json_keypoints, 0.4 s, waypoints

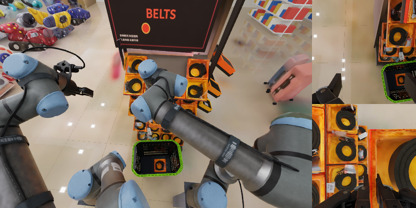R 422 -59 1215, 22 -26 -94, -97 1 -24, 10. L 369 364 1306, 48 1 -88, -1 -100 -2, 88. Camera -48 -45 1777, 64 4 -77, 8 -100 1
{"right": {"points": [395.2, -28.4, 1328.3, 436.9, -59.4, 1219.1, 407.4, -59.0, 1211.9]}, "left": {"points": [311.8, 363.0, 1411.2, 369.2, 310.6, 1305.1, 369.7, 418.2, 1306.9]}}

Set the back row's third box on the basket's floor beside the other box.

{"right": {"points": [413.9, 23.6, 1215.9, 437.9, -10.1, 1102.8, 418.4, -7.0, 1099.5]}}
